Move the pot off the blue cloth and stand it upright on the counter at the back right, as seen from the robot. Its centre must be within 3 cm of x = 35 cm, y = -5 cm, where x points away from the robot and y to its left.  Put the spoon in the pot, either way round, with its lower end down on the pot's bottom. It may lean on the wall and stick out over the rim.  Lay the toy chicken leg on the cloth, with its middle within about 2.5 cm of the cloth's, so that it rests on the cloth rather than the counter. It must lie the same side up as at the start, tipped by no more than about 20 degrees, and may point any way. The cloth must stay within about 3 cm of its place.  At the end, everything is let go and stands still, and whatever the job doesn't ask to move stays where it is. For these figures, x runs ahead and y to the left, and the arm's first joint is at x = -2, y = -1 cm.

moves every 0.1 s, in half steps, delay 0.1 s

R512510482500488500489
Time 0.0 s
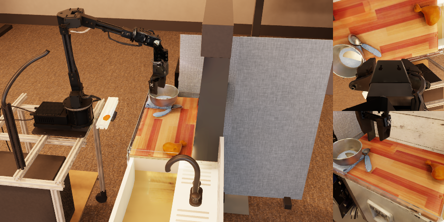C532 R491655536501600496536504593052

R522522459501478503489
R540534431502452501494
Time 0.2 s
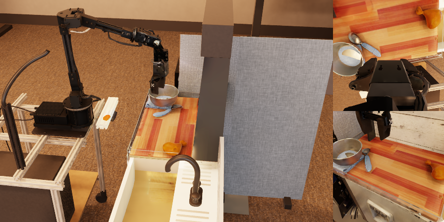C532 R491655535501600496528504596045

R551548407502430504500
R553550401504424505500
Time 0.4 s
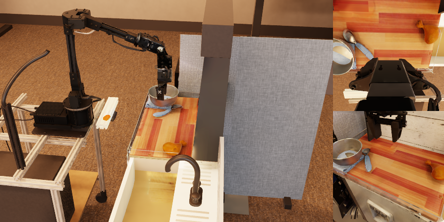C532 R496659528502600496502504600042

R550550404503420507500
R549556406504420505500
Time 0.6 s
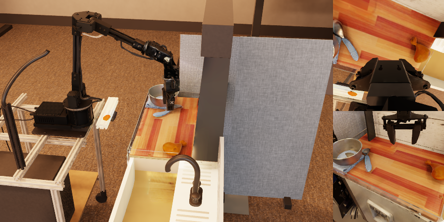C532 R501663519501600497469504595042

R549564406505422503500
R534568429504446505500
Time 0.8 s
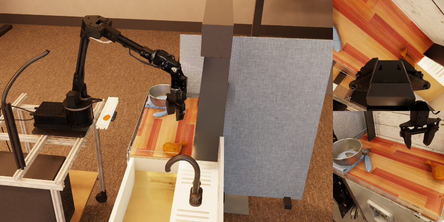C532 R507668510501600498439503579042

R520570451504468505500
R508542477503484502500
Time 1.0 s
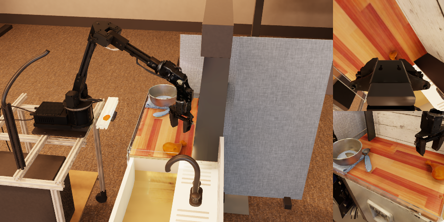C532 R510674504500600498426501567042

R504516491
R502504494
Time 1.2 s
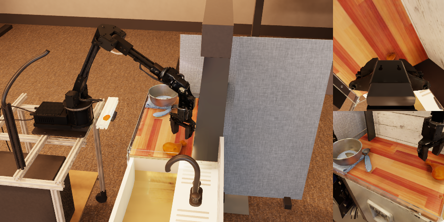C532 R510678503499600499422500563042

R502502494
R502500494
R502502494
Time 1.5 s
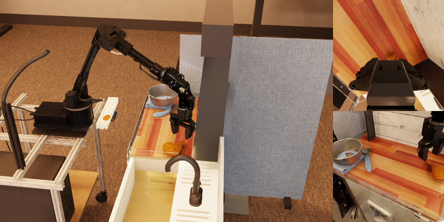C532 R510678503499600499422500563042

R502502494
R501502496
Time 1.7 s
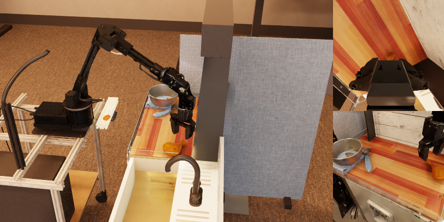C532 R511678502500600499423500564042

hold
hold
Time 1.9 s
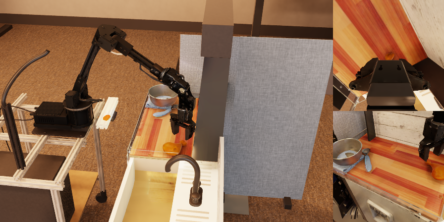C532 R511678502499600499423500564042

hold
R499516504
R502528508
R501542510
